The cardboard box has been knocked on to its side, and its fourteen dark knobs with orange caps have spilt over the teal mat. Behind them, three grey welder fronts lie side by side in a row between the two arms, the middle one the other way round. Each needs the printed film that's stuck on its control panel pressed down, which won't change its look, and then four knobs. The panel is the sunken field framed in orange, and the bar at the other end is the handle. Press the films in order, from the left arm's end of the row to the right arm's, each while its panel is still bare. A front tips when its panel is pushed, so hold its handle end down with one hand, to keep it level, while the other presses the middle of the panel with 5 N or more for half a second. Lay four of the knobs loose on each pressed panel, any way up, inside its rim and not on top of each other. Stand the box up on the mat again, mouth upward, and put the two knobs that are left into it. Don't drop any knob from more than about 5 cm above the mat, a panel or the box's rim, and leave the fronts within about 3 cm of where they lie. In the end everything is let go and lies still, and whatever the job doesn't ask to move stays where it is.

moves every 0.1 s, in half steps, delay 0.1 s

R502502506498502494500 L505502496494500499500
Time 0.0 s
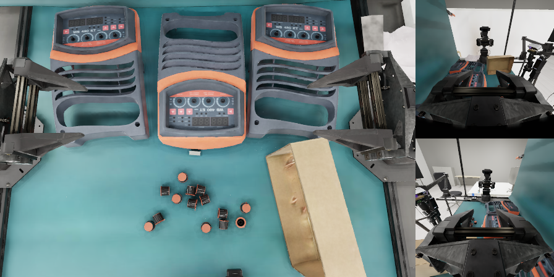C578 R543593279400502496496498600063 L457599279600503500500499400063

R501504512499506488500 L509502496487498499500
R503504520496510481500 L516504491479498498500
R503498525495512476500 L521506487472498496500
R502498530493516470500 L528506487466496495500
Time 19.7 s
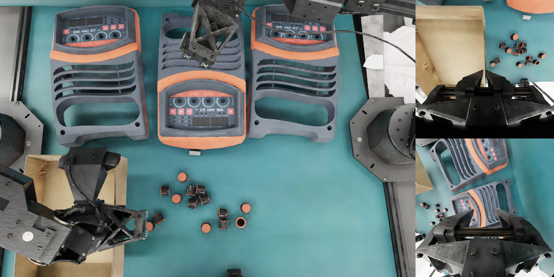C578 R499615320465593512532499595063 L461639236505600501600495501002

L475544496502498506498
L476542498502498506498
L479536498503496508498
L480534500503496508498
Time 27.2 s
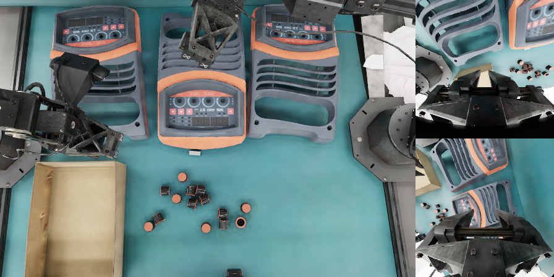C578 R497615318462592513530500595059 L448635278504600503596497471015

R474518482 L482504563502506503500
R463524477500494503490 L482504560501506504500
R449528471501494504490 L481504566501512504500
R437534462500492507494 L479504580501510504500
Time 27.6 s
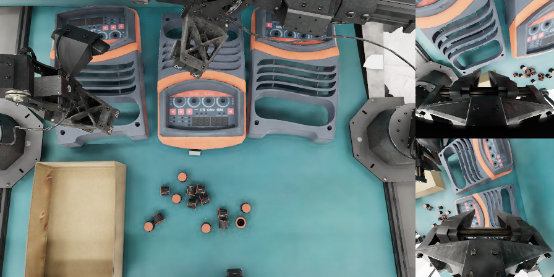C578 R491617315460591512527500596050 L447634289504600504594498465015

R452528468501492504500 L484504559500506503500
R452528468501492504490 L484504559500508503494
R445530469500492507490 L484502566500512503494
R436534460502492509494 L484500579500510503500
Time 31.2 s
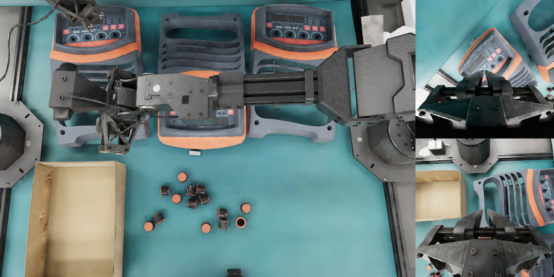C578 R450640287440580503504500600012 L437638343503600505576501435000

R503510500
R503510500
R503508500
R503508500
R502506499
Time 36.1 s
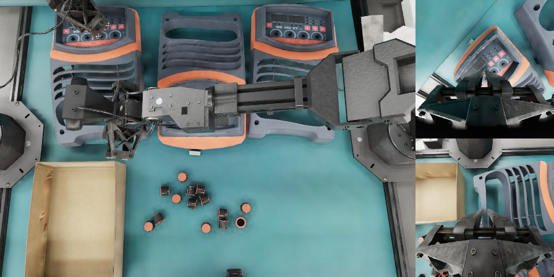C578 R449650286438579502504500600012 L438647343504600506577500436000

R509528506500500493500 L498512494
R510528507500500493500 L498512494
R510528507500500493500 L498512494
R509528506500500493500 L498512494
R509528506501500494500 L498512494
R509528506501500494500 L498512494
R509528506500500493500 L498512494
R509528506500500493500 L498512494
R512530506501500492500 L498512494
R510530507502500493500 L498518494
R510530507501500492500 L498522494
R509528506500500493500 L498526494
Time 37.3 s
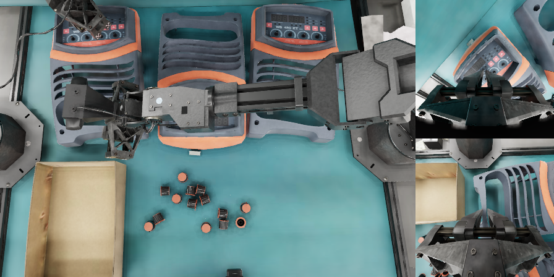C578 R449650286438578502504500600012 L438647343505600506577500436000

R511530505500500493500 L498528494
R512530506500500493500 L497530492
R512530506500500493500 L496532491
R509526506501500494500 L495532489495500504500
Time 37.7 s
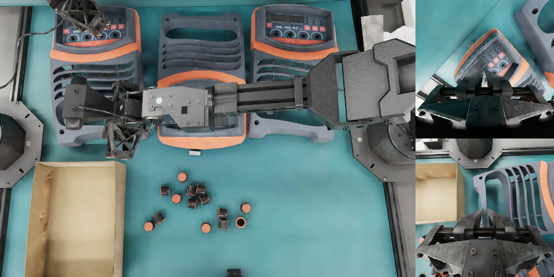C578 R449650286438578502504500600012 L439647344506600508577500436000

R510526507501500494500 L493532488494502505500
R510528507502500493500 L492532486494502505500
R512528506501500492500 L492532486494502505500
R512528506500500493500 L492532486494500505500
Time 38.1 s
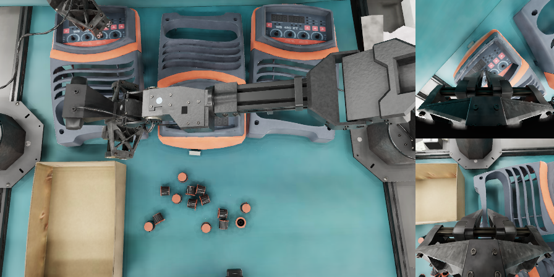C578 R449649286438578502504500600012 L439647344506599508577500436000

R511528505500500493500 L492532486494500505500
R512528506501500492500 L492532486492502506500
R512528506500500493500 L492532486492502506500
R511528505500500493500 L492532486492502506500
R512528506501500492500 L492532486492502506500
R510528507500500493500 L492532486492502506500
R512528506500500493500 L492532486492502506500
R512530506501500492500 L492532486492502506500
R511526505501500492500 L492532486492502506500
R511528505501500492500 L492532486492502506500
R512530503501500492500 L492532486493502508500
R512530506501500492500 L492532486493502508500
R512528506501500492500 L492510486492502506500
R512526506501500492500 L492488486492502506500
R512518506500500493500 L494460485494502505500
R512514506500500493500 L498434491
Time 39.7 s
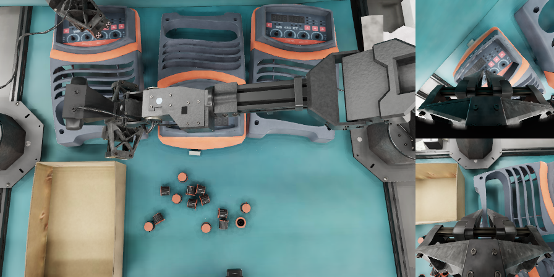C578 R449650286438578502504500600012 L437647342503600503577500436000

R512510506500502493500 L507416502
R512482506501500492500 L544418510508508494514
R512452506500500493500 L578422515510512490506
R506424505 L595442515512516489500
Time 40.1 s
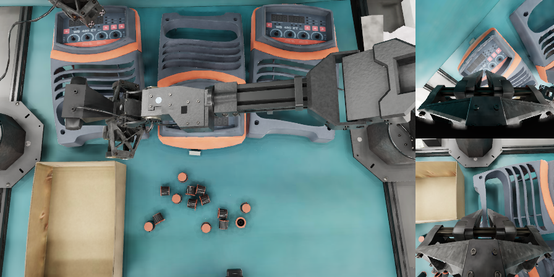C578 R451650286442581502504500600012 L442634344505600505576500435007

R499396506 L595466512510516490500
R494370505502500509500 L591480513510514490500
R492388506501500512500 L563484508507508492500
R514410509501500504500 L563486508507508492505
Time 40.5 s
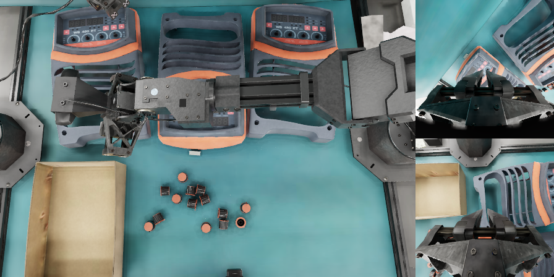C578 R452640286444583502504500600012 L455631345510599509571499429003

R535420514501502494500 L574486513507510490505
R547418517500502490500 L588484512511514487500
R564438520499504486500 L594484510511516487500
R575456522498504484500 L593486511512516489500
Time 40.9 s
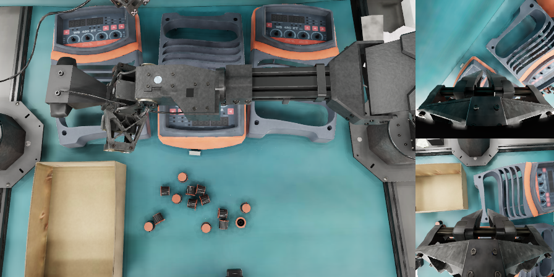C578 R459633288452588503505500600012 L467631348515598512567499426005

R583470521499504481500 L592488514512514489500
R555472517499504488500 L565486507508510491500
R556474516499504488500 L565488507508512491506
R569476516498504484500 L574492510510514490506
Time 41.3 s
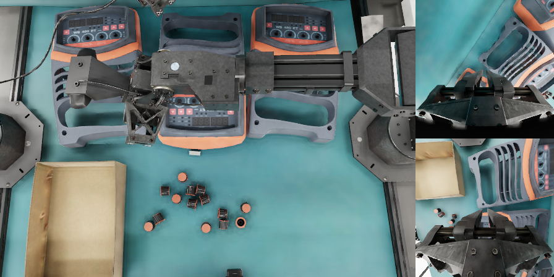C578 R471634290463593503507500600012 L479631350519597514563499422007

R580478518499504481500 L587494511511516487500
R555476517499504488500 L565490504510512490500
R556478516499504488494 L550504503507510492500
R568480515498504484494 L544520505507508492500
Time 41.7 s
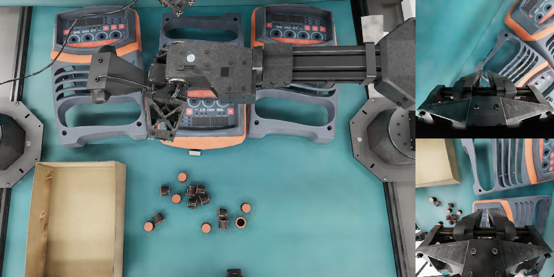C578 R482634292474597503509499600008 L489634352524596516559499419010

R578482515497504480500 L545528504507508492500
R555482514498504487500 L537514500505506494500
R547488513500502490496 L528504497505506494500
R544494510498502491500 L519498499505506494500
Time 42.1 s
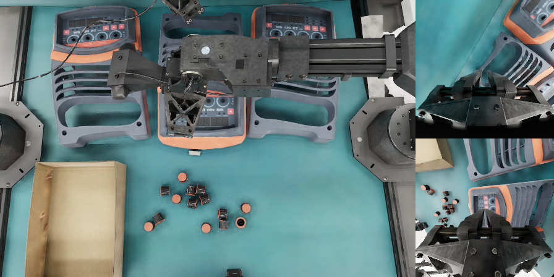C578 R493635293486599502511499599000 L493641353525595517557499418010

R541494509498502491500 L513500498505504496500
R535494511498502491500 L509502496
R530492508500502493500 L507502492
R520488507 L508498491
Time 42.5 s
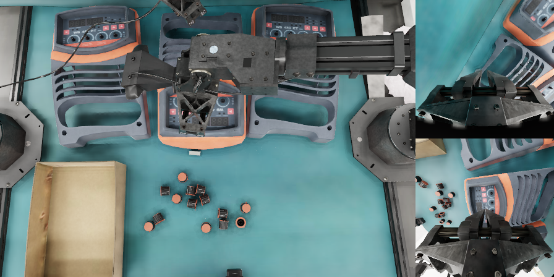C578 R499637294493600502512499599000 L494642353526595518557500418010

R511492505 L508494491
R506496505 L508492494
R505498506 L507492492
R504498505 L507490492
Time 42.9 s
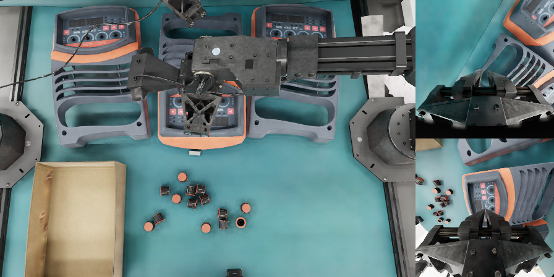C578 R501639294495600502512499599000 L494643353526595518557500418010

R502500506 L507490492
R502494506 L507490492
R502490506 L508488494
R500488507 L506488495
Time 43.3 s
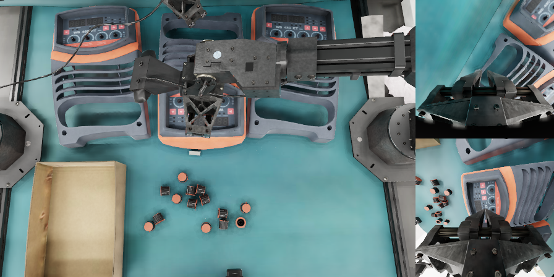C578 R501641294494600502512499599000 L494643353526595518557500418010

R500486507 L505490496
R500486507 L502490499
R501486504 L502490499
R501486504 L502490499
R501486504 L502490499
R501486504 L502490499
R501486504 L503488500
R501488504 L503488500
R500492503 L503488500
